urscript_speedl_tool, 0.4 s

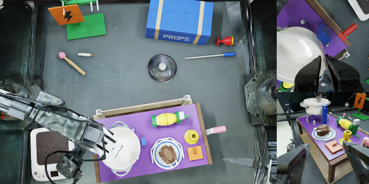R 233 746 -73, -94 9 32, 32 -1 95, 63. L -107 736 25, 4 100 -6, -84 6 55, 5. Camera 949, -1 98 21, 100 1 0

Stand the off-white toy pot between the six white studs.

speedl(in_tool([0.000, 0.000, 0.000, 0.00, 0.00, 0.00]), a=5) # right
rq_move(1) # right
speedl(in_tool([0.000, 0.001, 0.025, 0.00, 0.00, 0.00]), a=5) # left
rq_move(255) # left
